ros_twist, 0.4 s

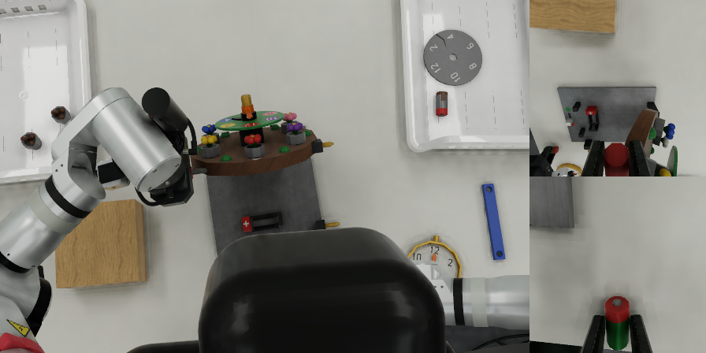R 107 -162 23, 0 0 -100, 18 -98 0, 22. L 330 133 216, 0 -10 -100, 100 9 -1, 20. Camera 134 10 1181, 18 -1 -98, -7 -100 0

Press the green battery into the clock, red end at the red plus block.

right_twist: {linear: {x: 0.012, y: 0.014, z: 0.065}, angular: {x: 0.01, y: -0.02, z: 0.11}}
right_gripper: {position: 0.000}
left_twist: {linear: {x: 0.000, y: 0.000, z: 0.000}, angular: {x: 0.00, y: 0.00, z: 0.00}}
left_gripper: {position: 0.000}
